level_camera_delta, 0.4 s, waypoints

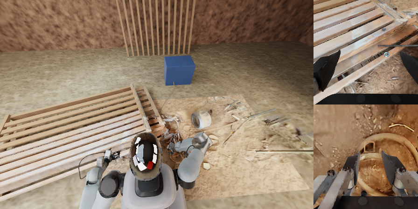R 156 1510 473, -25 96 12, 42 0 91, 34. L -390 1126 375, 17 58 80, 98 0 -21, 92. Camera 1562, 0 77 63, 100 1 0

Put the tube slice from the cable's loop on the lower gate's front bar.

R491537503500500500499
